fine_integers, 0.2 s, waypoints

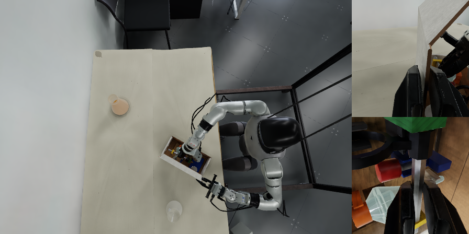R 385 34 51, 39 33 -86, 48 72 49, 10. L 311 160 144, 83 -56 -1, -56 -82 6, 8. Camera 417 89 1143, -2 -25 -97, -100 10 0
38469,3372,5102,8621,26524,6491,1011,31101,16039,14390,18892,-5192,18303,795

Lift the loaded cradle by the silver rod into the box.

38287,3120,3984,8617,26593,6321,0,31101,16046,14376,18921,-5181,18281,708
